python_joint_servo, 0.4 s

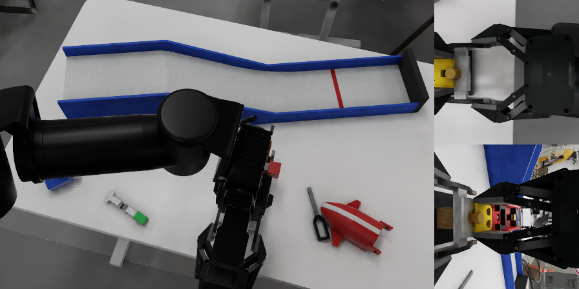R joints 158 -163 -91 -85 -34 -17 -73, 360 45 62, 96 8 -26, 9 -100 1, 80. L joints -63 31 -83 -92 -31 -23 -82, 393 48 108, 1 1 -100, -9 100 1, 34. Camera 151 7 853, 42 15 -90, 33 -94 0
right.servo_j([2.754, -2.843, -1.584, -1.487, -0.594, -0.303, -1.269])
right.gripper.move(0.080)
left.servo_j([-1.098, 0.533, -1.447, -1.612, -0.541, -0.398, -1.425])
left.gripper.move(0.034)

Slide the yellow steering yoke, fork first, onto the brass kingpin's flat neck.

right.gripper.move(0.039)
left.servo_j([-1.086, 0.548, -1.447, -1.658, -0.544, -0.368, -1.437])
left.gripper.move(0.000)
